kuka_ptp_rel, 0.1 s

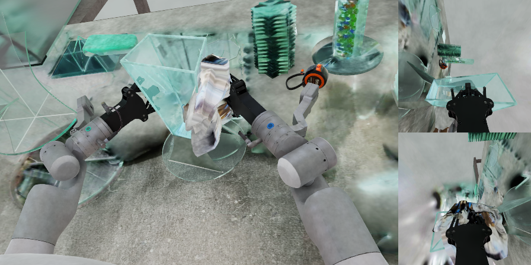R joints 15 22 -21 -92 122 19 -6, 576 -57 227, 77 63 7, 3 7 -100, 32. L joints -12 6 -2 -90 -117 38 20, 574 111 224, 78 -63 5, 5 14 99, 0. Camera 0 -204 704, 65 27 -71, 18 -96 -20

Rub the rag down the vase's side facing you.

R: PTP_REL {A1 0.58, A2 0.59, A3 0.13, A4 0.85, A5 0.82, A6 1.82, A7 0.12}
R: GRIP(0.0)
L: PTP_REL {A1 1.16, A2 -0.22, A3 0.09, A4 -1.46, A5 0.20, A6 -0.43, A7 0.17}
